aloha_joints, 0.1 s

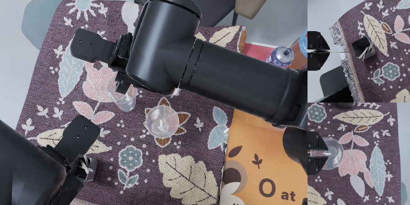R joints -106 -7 91 -85 -85 73 20, 422 125 217, 2 26 -96, 100 -7 0, 12. L joints -17 180 23 -141 179 63 3, 141 191 288, -15 21 -96, -42 -90 -13, 5. Camera 206 3 923, 24 5 -97, 19 -98 0
[-0.297, 3.137, 0.394, -2.455, 3.129, 1.100, 0.051, 0.05, -1.842, -0.120, 1.583, -1.481, -1.481, 1.278, 0.349, 0.11]

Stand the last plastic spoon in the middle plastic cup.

[-0.326, 3.123, 0.396, -2.414, 3.125, 1.164, 0.050, 0.00, -1.892, -0.116, 1.625, -1.474, -1.526, 1.245, 0.359, 0.11]
